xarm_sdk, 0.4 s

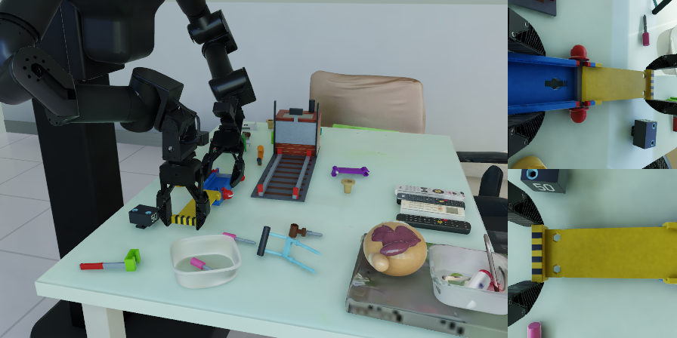R 213 -215 26, -1 -2 -100, 100 3 -1, 68. L 204 48 19, 2 -70 -71, -100 -4 0, 68. Camera 648 -1114 556, -26 89 -37, 96 28 0
right.set_servo_cartesian([213.0, -215.2, 26.5, -179.6, 1.1, 91.5])
right.set_gripper_position(548)
left.set_servo_cartesian([203.9, 48.4, 19.4, 179.6, -44.8, -87.7])
left.set_gripper_position(551)

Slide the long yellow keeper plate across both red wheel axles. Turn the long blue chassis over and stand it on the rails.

right.set_servo_cartesian([212.7, -202.0, 25.7, -179.5, 0.9, 91.5])
right.set_gripper_position(219)
left.set_servo_cartesian([204.0, 48.7, 19.3, 179.6, -44.8, -87.7])
left.set_gripper_position(219)
